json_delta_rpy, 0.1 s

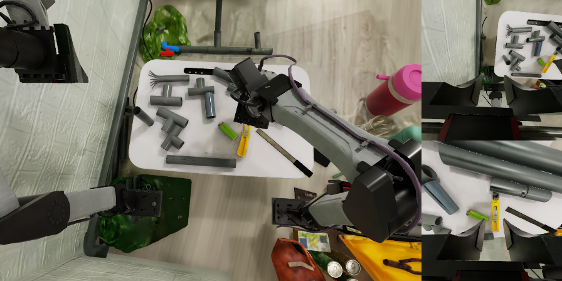R 266 -89 62, 26 -2 -97, -20 -98 -4, 44. L 275 326 294, 45 -1 -89, 2 -100 2, 54. Camera 56 -2 712, 22 4 -98, 6 -100 -3

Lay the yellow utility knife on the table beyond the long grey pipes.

{"right": {"position": {"x": 0.1, "y": -0.4, "z": -0.4}, "grip": 0.50}, "left": {"position": {"x": 0.4, "y": 0.4, "z": 0.1}, "rotation": {"roll": 0.0, "pitch": 0.1, "yaw": -0.2}, "grip": 0.63}}
